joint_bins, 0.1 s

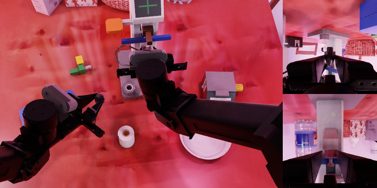R joints 43 113 63 32 35 11, 445 -10 142, 96 14 -26, -14 99 1, 31. L joints -25 87 19 47 13 4, 327 119 87, 74 -57 -34, 61 79 0, 23. Camera 0 0 711, 48 1 -88, 2 -100 0

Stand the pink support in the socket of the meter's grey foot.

128 128 128 128 129 128 0 128 128 128 128 128 128 0
